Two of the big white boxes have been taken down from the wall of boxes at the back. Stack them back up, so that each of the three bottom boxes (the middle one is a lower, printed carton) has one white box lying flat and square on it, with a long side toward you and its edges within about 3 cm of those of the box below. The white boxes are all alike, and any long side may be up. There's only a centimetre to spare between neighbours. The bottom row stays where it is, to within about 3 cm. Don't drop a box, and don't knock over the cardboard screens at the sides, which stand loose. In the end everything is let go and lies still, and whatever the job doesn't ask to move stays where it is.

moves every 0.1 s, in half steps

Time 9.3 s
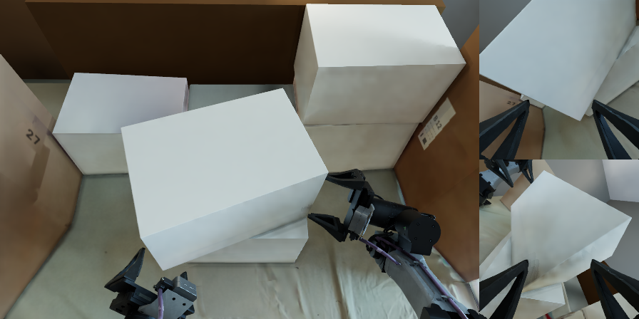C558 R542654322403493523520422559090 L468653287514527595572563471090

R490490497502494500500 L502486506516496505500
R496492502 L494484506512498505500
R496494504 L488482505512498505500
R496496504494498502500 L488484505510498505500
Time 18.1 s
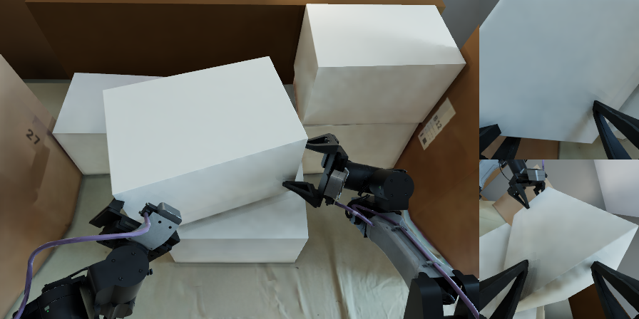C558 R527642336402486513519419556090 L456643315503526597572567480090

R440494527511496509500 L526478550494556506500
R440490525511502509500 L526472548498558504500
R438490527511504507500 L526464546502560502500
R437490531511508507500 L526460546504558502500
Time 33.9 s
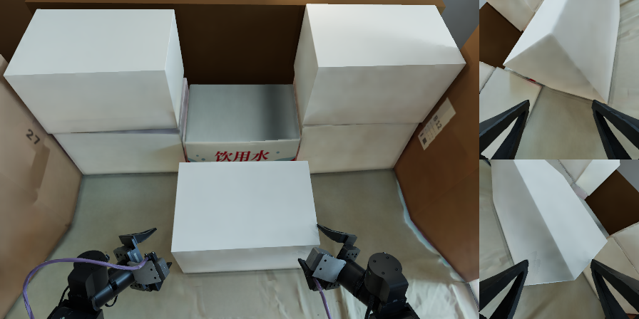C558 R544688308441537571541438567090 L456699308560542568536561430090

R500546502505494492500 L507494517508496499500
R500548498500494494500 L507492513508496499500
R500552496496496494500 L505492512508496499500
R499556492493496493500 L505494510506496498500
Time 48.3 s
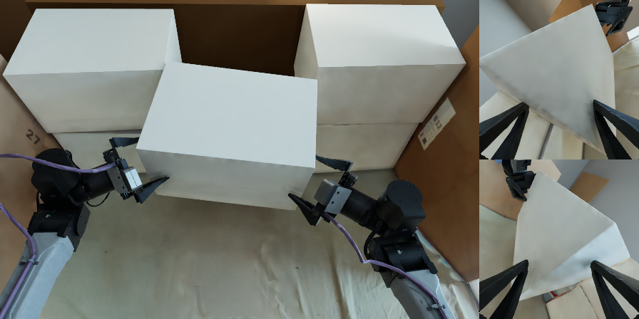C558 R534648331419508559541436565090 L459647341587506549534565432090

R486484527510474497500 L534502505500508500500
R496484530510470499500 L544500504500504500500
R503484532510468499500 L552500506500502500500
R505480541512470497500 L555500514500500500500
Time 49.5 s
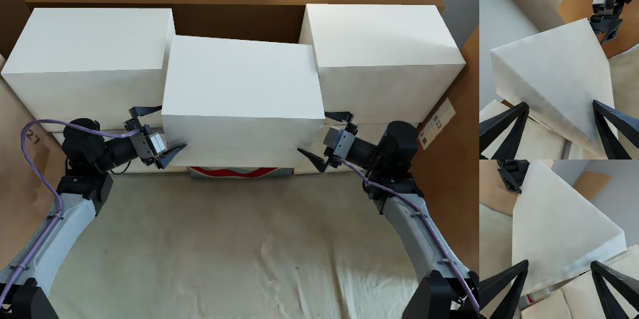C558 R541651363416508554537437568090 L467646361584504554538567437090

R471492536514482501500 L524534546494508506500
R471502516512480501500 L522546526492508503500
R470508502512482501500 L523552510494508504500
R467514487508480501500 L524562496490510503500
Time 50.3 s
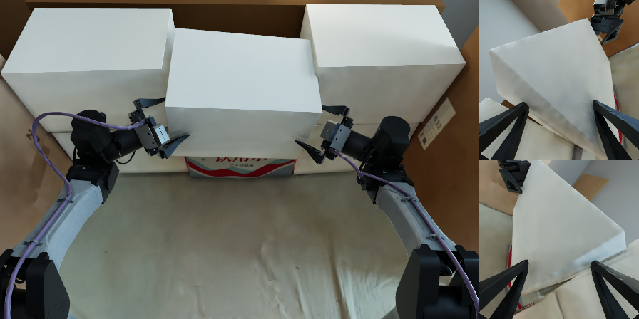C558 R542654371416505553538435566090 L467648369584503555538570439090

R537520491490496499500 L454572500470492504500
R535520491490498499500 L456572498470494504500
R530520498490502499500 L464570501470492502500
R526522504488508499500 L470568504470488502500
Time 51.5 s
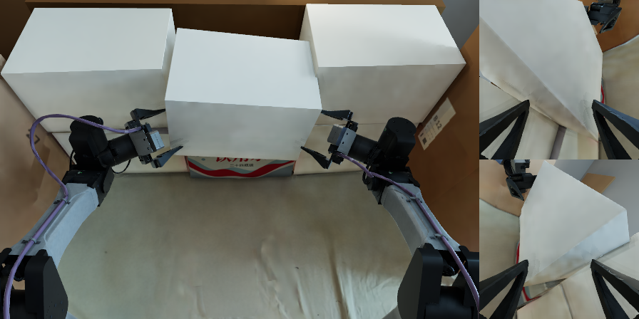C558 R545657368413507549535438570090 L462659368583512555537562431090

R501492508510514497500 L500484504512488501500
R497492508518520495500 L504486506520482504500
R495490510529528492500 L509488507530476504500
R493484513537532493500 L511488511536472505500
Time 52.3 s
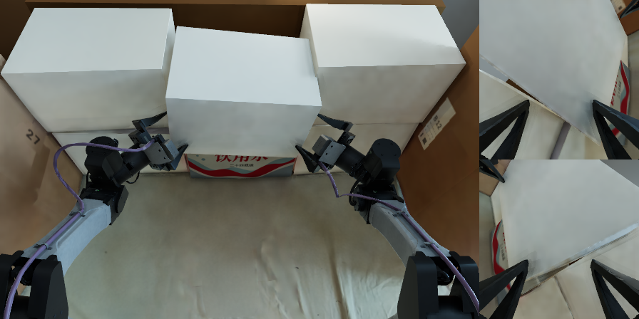C558 R544662371430502571546425547090 L463662370567503574548574453090

R500470526546540498500 L500468522550464502500
R502468526546540500500 L498472524548464500500
R504472528546540502500 L498482528546464500500
R502478530546540502500 L498488528546464498500
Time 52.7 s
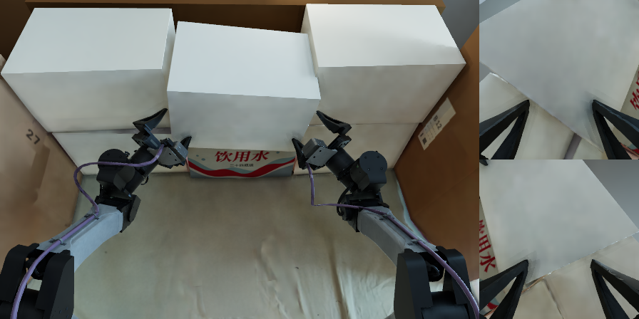C558 R543660373441491580551419528090 L464659372556490582552581474090

R500482528546540504500 L500492526546466498500
R498482524546540506500 L502490522546466498500
R498480520546538506500 L503488518546468498500
R503476514540532505500 L501486512540474497500
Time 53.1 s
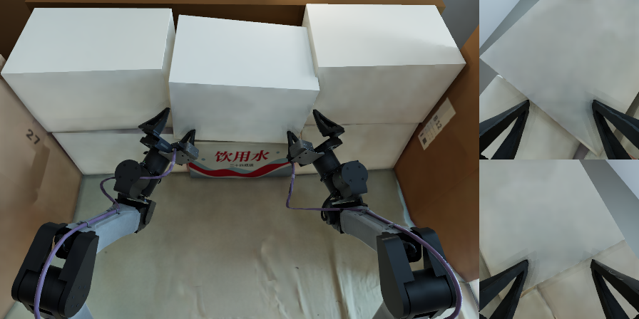C558 R541661377456475586554416503090 L466661376543473586555584499090

R505476508534524505500 L497482508534480497500
R507474493526516504500 L497476492526486496500
R506474480520512504500 L498474480520490498500
R508474450516508505500 L496474452514494497500
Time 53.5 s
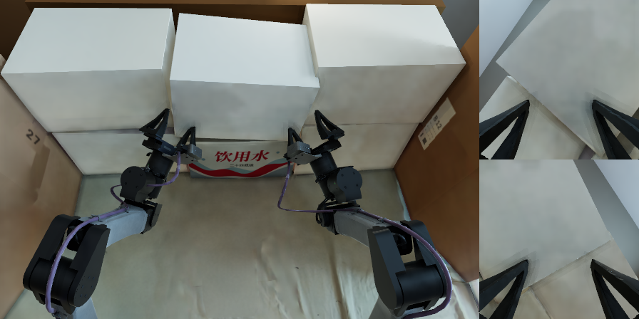C558 R542660377462468587554416492090 L466660376538466586555583509090

R506474424512504503500 L494482425510496499500
R504460422514502503500 L496472421510498499500
R506440424518500505500 L494452423516500497500
R507444434518500505500 L491450433516500497500
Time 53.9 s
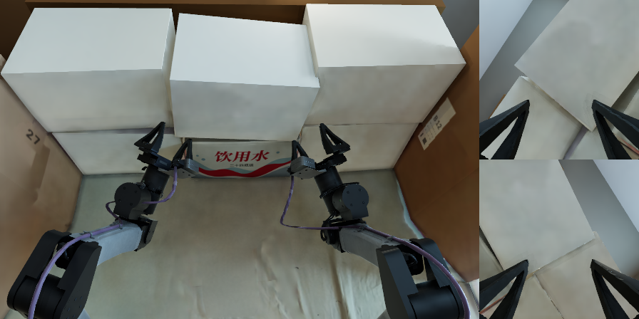C558 R544660366464468588554416492090 L464659365537466587555583510090

R507460440514500503500 L491464439512500499500
R506466450512500503500 L494470447510500499500
R503470464510500503500 L499476460508500499500
R503470468510500503500 L501480468508500499500
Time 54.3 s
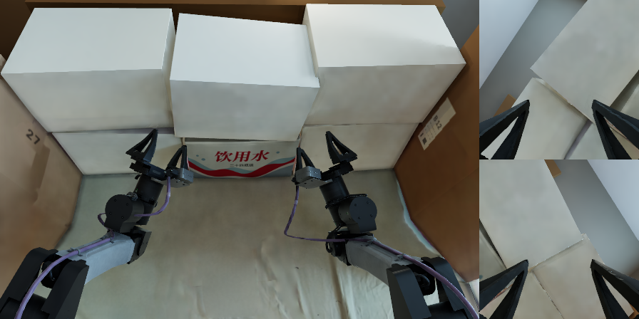C558 R545657359464466587554416490090 L462656358536464586555583512090

R502474474508500503500 L500482472506500500500
R502478476506500502500 L498484474
R502480478506500502500 L498484474
R504484480 L500486476
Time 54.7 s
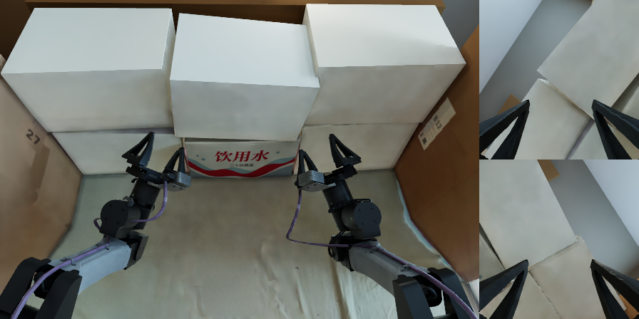C558 R546654356464465586554417489090 L461654355536462585555582513090

R504486480 L500492478
R503486482 L501494482
R501486486 L503496486
R499486492 L505498490
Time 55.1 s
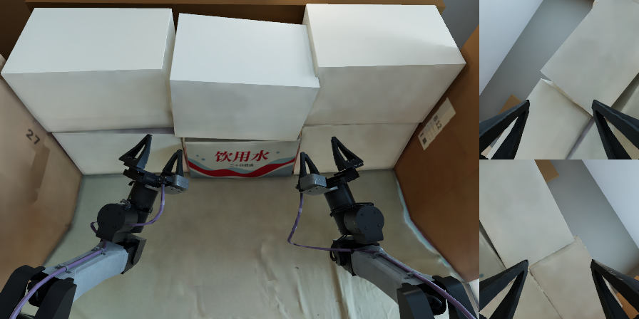C558 R547654354464465586554417488090 L460653353536462585555582513090

R498490496 L504500494
R498490496 L504500494
R498490496 L504496494
R498490496 L507496493
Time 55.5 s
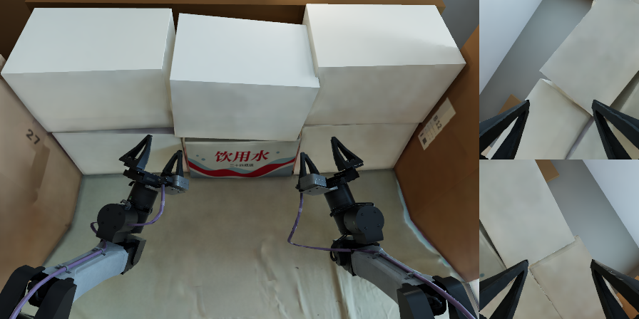C558 R547654354464465586554417489090 L460653353536463586555582513090

R500488496 L504496494
R500490496 L504496494
R500490496 L500496496
R500490496 L500496498
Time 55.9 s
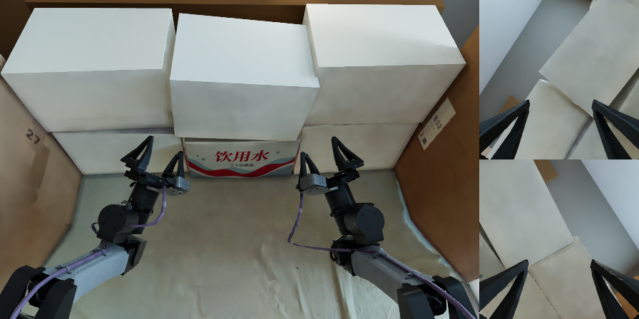C558 R547653353464464586554417488090 L461653352536463585554583513090

R500494498 L498494498
L498494498
L500496498
hold
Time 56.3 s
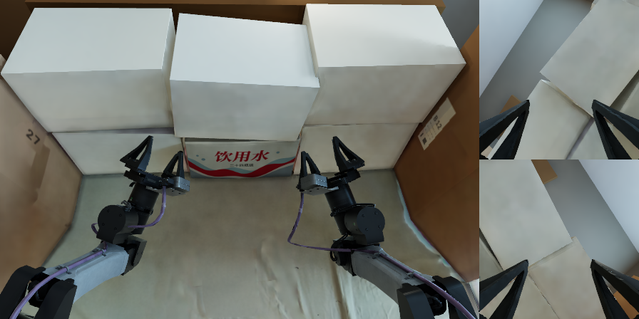C558 R547652353465463586555417487090 L461653352536462585555583513090

hold
hold
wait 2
R497502508494496500500 L503496508494502502500
R495502514488492499500 L505492514488502503500
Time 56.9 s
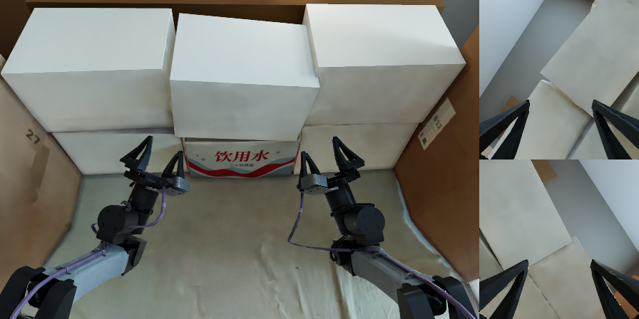C558 R547653353464463586555417488090 L461653352536463585555583513090

R490502527480486498500 L510486527479504508500
R487498539474482498500 L515480539471506510500
R484500553470478498500 L520484554463508513500
R485510561464478497500 L521500562457510515500
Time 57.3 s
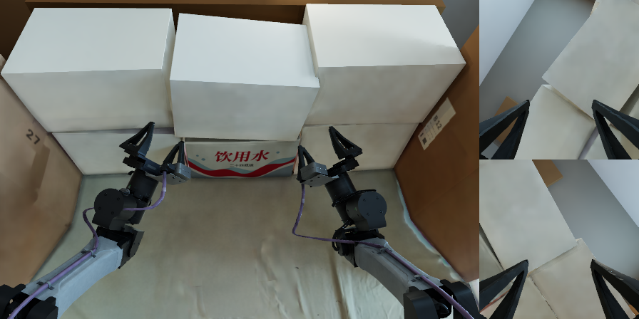C558 R545650358458471586556417499090 L463645356538470587552585506090

R485520565464478497500 L518516570455510514500
R483532565464478495500 L515530567455510514500
R485546563466482495500 L515534561459508513500
R488546553468484495500 L513544557463508511500
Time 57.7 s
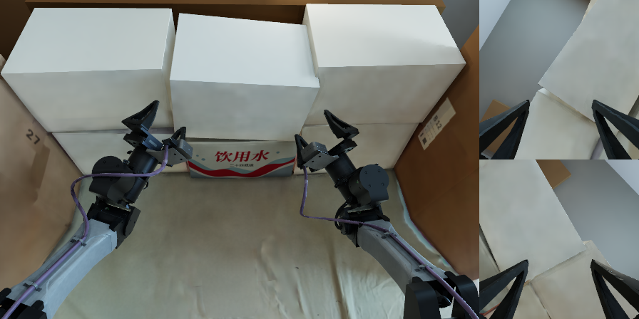C558 R543650367452481585555417513090 L464641364542484590547588494090

R491536537476488496500 L512550545469506508500
R495526532482490497500 L507546539475506506500
R498520528486492499500 L505534533480506504500
R500520530488492499500 L505520533484504503500
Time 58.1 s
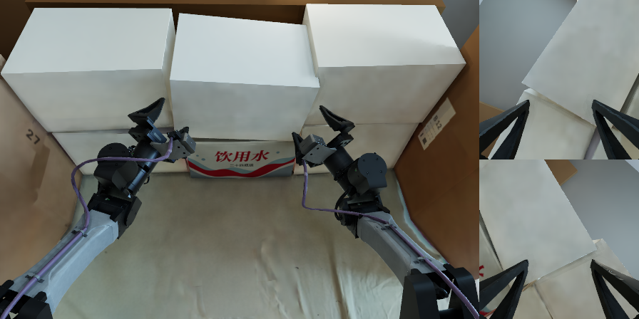C558 R542652371449487585554418520090 L465645369543494590544588485090

R500518530488494499500 L503512532488504501500
R500516530490494497500 L505514533488504501500
R500514530490494497500 L503518532488504501500
R502514524492494497500 L504520528488504501500
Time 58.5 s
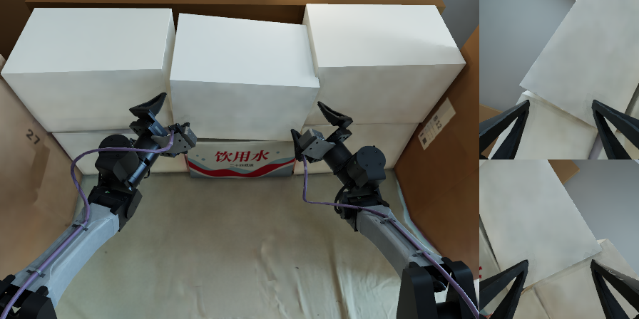C558 R541652373448489584554419522090 L466644371543496590544588483090

R503516518492496497500 L502518522490504501500
R503518514494496500500 L503516516492504499500
R503516512494496500500 L501514514494504500500
R503514512494496500500 L501514514494504500500
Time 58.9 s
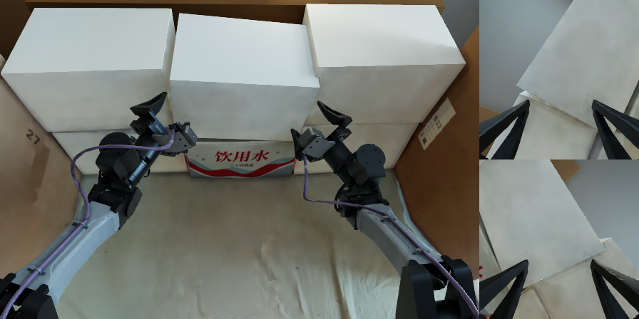C558 R542653374447490584553419524090 L466645372544498590543588481090

R503512512 L501514516494504500500
R503510510 L501512512494502500500
R500506506 L501508508
hold
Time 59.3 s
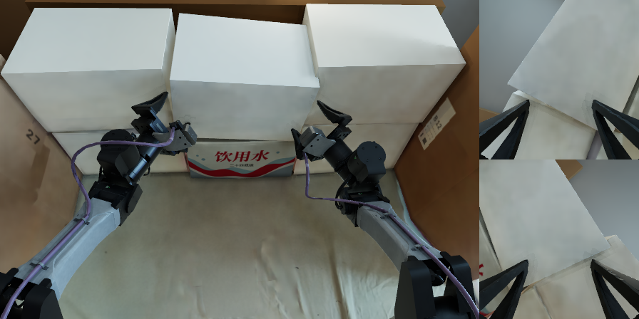C558 R542654376446492584553419526090 L466647374545500590543588479090

hold
hold
hold
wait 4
R505500508 L499498510
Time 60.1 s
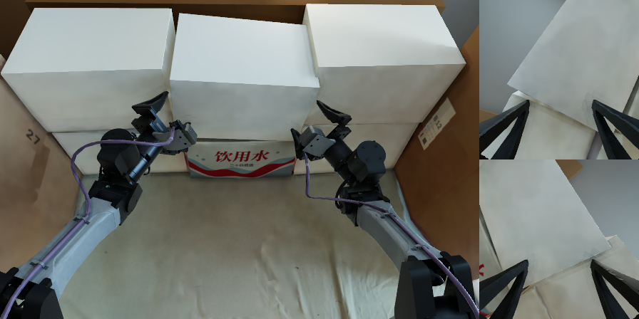C558 R542654376445492583553419527090 L466647374545500589543588478090

R509500517502502498500 L500496520
R508498529 L502498530
R503498536 L503502534
R493498532 L506504527
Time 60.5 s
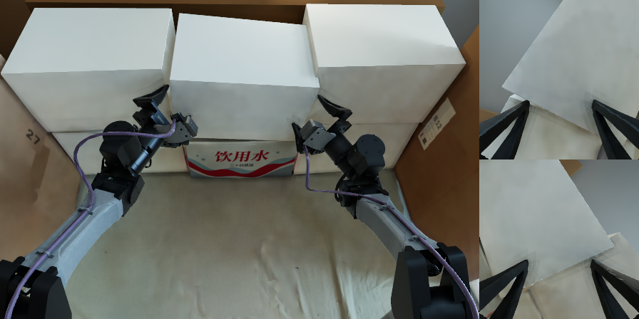C558 R543653381446491584553419526090 L466646379544499590544588479090

R490500523 L509504519
R481502509500498498500 L515504507500504500500
R476500502 L522504502
R474502498500498498500 L526504498500506500500
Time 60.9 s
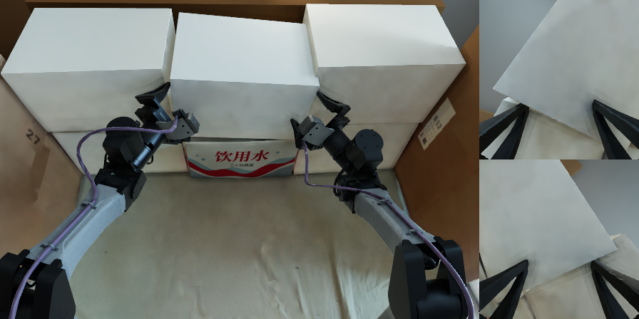C558 R542653383446491584553419526090 L466647381544500590543588479090

R470500496502496498500 L528504498
R472502496 L524504498
R470500494502494498500 L525504494500506502500
R465496489504492496500 L531504490500508502500
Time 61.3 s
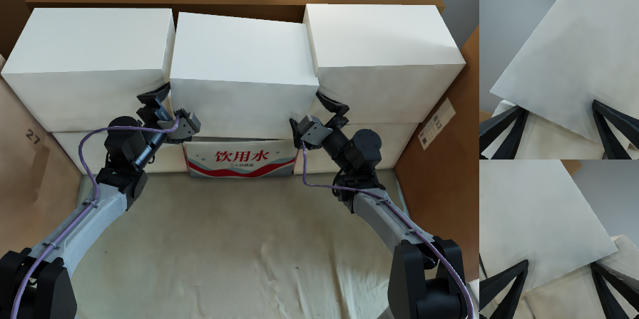C558 R541653383446491584553419526090 L467647381545500589543587478090

R467496489504490496500 L531504490500510502500
R465494489504490496500 L533504489502510502500
R461494487506488496500 L535502489502512502500
R463494487506488496500 L535502489502512502500
R463494487506488496500 L533502489502510502500
R463494487506490496500 L533502489502510502500
R463494487506490496500 L533502489502510502500
R463492487506490496500 L531502488502510502500
R465494487506490496500 L531502488502510502500
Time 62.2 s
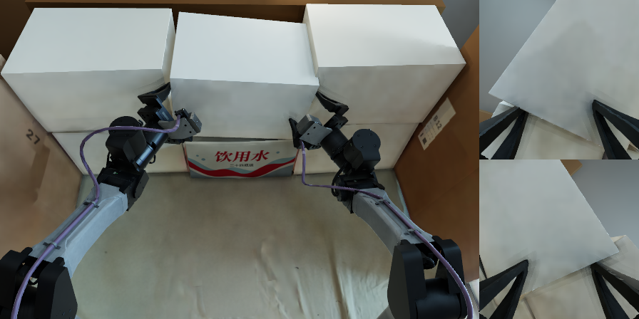C558 R541653383447491584553419525090 L468647381544500590544587479090

R467494487504488496500 L529502488502510502500
R467494487504488496500 L527502488500510502500
R469494485504488496500 L527502488500510502500
R469494485504488496500 L525502490500510502500
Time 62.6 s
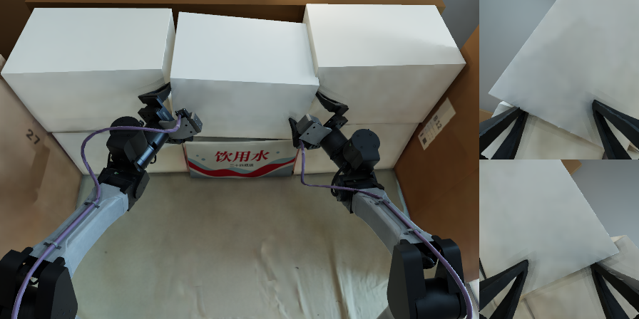C558 R541653383447491584554419525090 L468647381544500590544587479090

R469494485504488496500 L525502490500512502500
R467494485504488496500 L525502490500512502500
R469494485504488496500 L525502490500512502500
R469494485504488496500 L525502490500512502500
R469494485504488496500 L525502488500512502500
R469494485504488496500 L525502488500512502500
R469494485504488496500 L525502490500512502500
R469494485504488496500 L525502490500512502500
R471486484506488494500 L529498488502512500500
R471480484507488493500 L533496487502514498500
R473474482505488488500 L533488487504514494500
R475470482503490484500 L531482486505514490500
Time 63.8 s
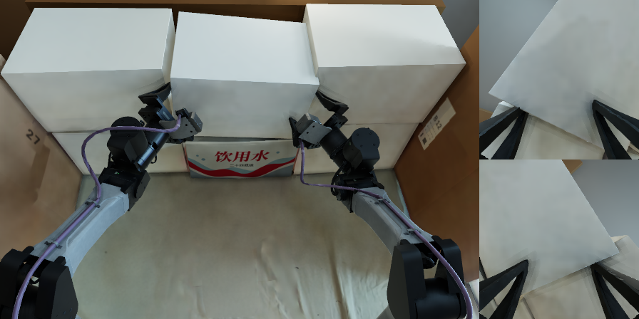C558 R541653384448493585553419525090 L468647382544499590545587479090

R476460478505488482500 L531482484505514488500
R476452472507488483500 L533480483505516488500
R476444468509488483500 L533482483507516491500
R477436466511488487500 L533482483507516493500
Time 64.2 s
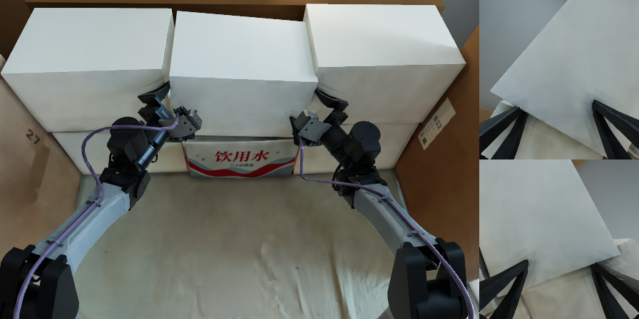C558 R541653385448498586548417527090 L468646382544497590550584479090

R475436466515486489500 L534488481508516495500
R475438464517486493500 L534490481508516497500
R475448464518486495500 L534498481508514499500
R475452464518486495500 L534504481508514499500
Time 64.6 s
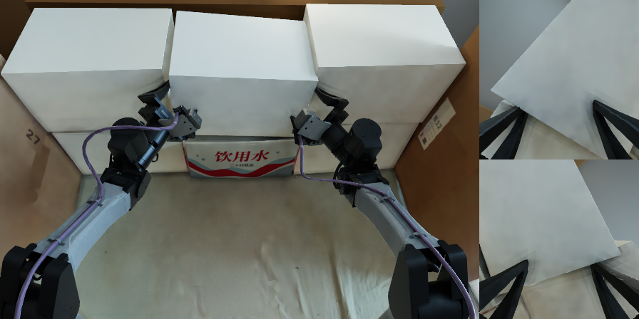C558 R541652385449500586547416528090 L468646382544495590552583480090

R475452464518484495500 L534504479506514500500
R475458464518486495500 L532508480506514500500
R477462464516486495500 L530514482504514500500
R477464464516486495500 L530514482504514502500
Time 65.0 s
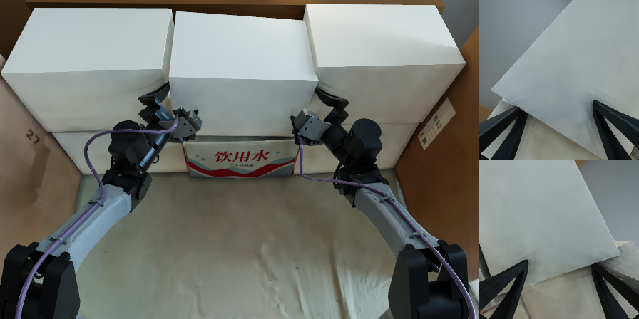C558 R541652385449500586546415527090 L468646382544493590553583481090

R477466466516486497500 L529516484502514502500
R479468466514486497500 L527518484500512502500
R479466466514486497500 L527516484500512502500
R478466468514486497500 L527516484500512502500
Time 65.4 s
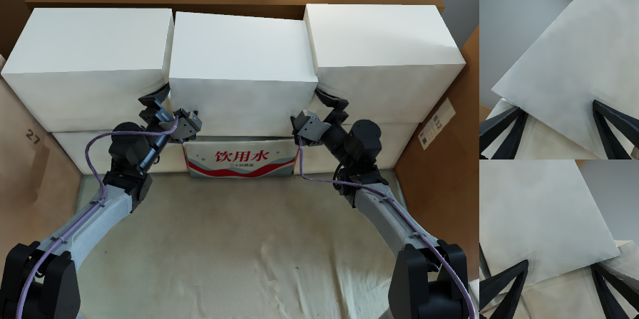C558 R541653385449500586546415527090 L468646382544492589553583482090

R478466468514486497500 L529516484500512504500
R479466466514486497500 L527516484500512504500
R479464466514486497500 L527516486498512504500
R478464468514486497500 L527516486498512504500
R478464468514486497500 L527514484498512504500
R478464468514486497500 L527514486498512504500
R478464468514486497500 L527516486498512504500
R478464468514486497500 L527516486498512504500
R478464468514486497500 L527516486498512504500
R478464468514486497500 L527516486498512504500
R478464468514486497500 L527516486498512504500
R500500500500500500500 L500500500500500500500
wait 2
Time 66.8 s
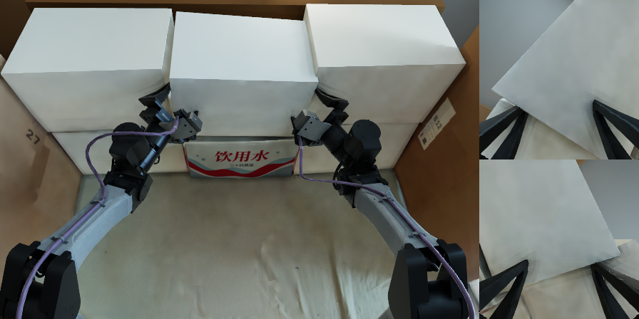C558 R542653385449500586546415527090 L469646382544492589553583482090

R498494496
R496492496
R496494496
R483492489502492500500 L512500495500506502500
R471490482504486498500 L523502488500510502500
R468480477506484498500 L527500486500512502500
R464470473508482499500 L531500484500514504500
R464458469510482499500 L532500482502514504500
R465448463514482499500 L532498482502514504500
R465436459516482499500 L532498482502514504500
R465424455520482500500 L532498482502514504500
R468416451522482500500 L532498482502514504500
